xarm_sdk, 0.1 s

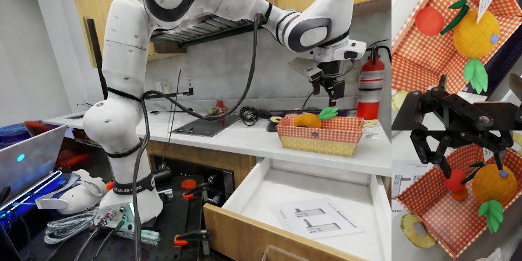R 684 213 376, 17 37 -91, -12 93 35, 88. Camera 275 -532 527, -10 95 -28, 99 7 -12
arm.set_servo_cartesian([683.6, 213.4, 375.8, 158.8, 11.8, -177.0])
arm.set_gripper_position(850)

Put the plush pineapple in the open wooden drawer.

arm.set_servo_cartesian([706.9, 232.8, 353.1, 158.9, 11.9, -177.4])
